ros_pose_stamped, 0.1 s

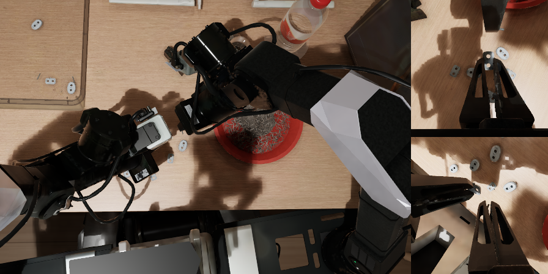R 249 -57 97, -19 51 -84, 30 -79 -54, 2. L 237 -16 81, 25 -67 -69, -94 -35 -1, 8. Camera 149 -19 850, 10 -9 -99, -14 -99 8
right_pose: {position: {x: 0.2490, y: -0.0571, z: 0.0965}, orientation: {x: -0.944, y: -0.173, z: 0.049, w: 0.278}}
right_gripper: {position: 0.0024}
left_pose: {position: {x: 0.2366, y: -0.0160, z: 0.0815}, orientation: {x: 0.755, y: -0.526, z: 0.323, w: 0.221}}
left_gripper: {position: 0.0081}

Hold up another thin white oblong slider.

right_pose: {position: {x: 0.2482, y: -0.0569, z: 0.0951}, orientation: {x: -0.944, y: -0.173, z: 0.052, w: 0.275}}
right_gripper: {position: 0.0000}
left_pose: {position: {x: 0.2365, y: -0.0165, z: 0.0811}, orientation: {x: 0.756, y: -0.526, z: 0.322, w: 0.221}}
left_gripper: {position: 0.0034}
